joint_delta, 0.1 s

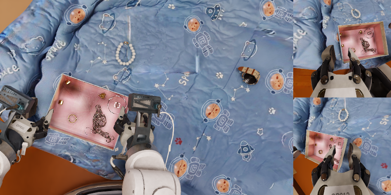R joints -103 -96 62 -114 -95 31 54, 418 -28 96, 75 13 -65, -8 -96 -27, 38. L joints 105 -71 -85 -111 66 -18 -41, 427 188 96, 69 -43 -58, -48 -88 8, 38. Camera 303 9 871, 19 -10 -98, -2 -99 10

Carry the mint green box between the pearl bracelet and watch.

R502489493514500507499499 L495501504511497494497499
